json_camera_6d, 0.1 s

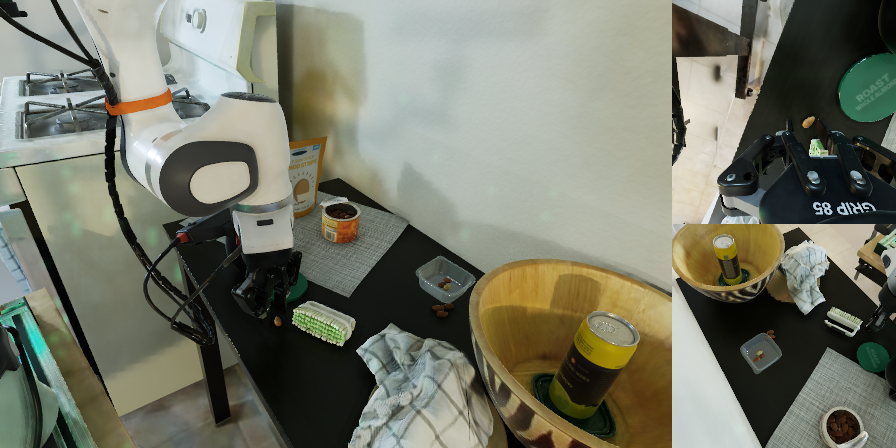R -103 147 644, 0 88 48, 53 -41 74, 37. Camera 502, 5 -84 -54
{"arm": {"position": [-0.103, 0.147, 0.644], "rotation": [-0.847, -0.258, 0.464, 0.531, -0.408, 0.743], "gripper": 0.037}}

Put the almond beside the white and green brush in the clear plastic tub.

{"arm": {"position": [-0.098, 0.152, 0.653], "rotation": [-0.864, -0.241, 0.441, 0.503, -0.442, 0.743], "gripper": 0.037}}
